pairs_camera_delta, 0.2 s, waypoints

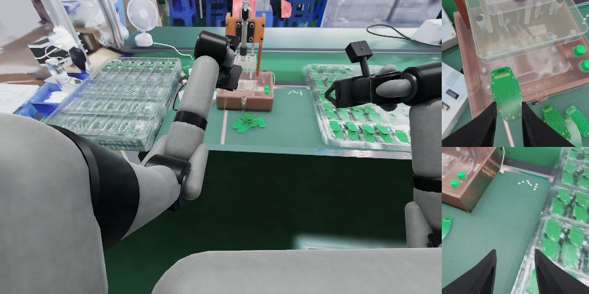R 310 -146 598, -19 -16 97, 97 -21 15, 36. L 29 -202 696, 30 3 95, 92 28 -29, 24. Base. Camera 483, -3 -69 -72

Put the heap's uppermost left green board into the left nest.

L: position x=+1 y=-1 z=+18 rotation rx=-0.3 ry=+0.0 rz=-0.3 grip=-11 | base forward=+0 left=+0 turn_left=+0.0
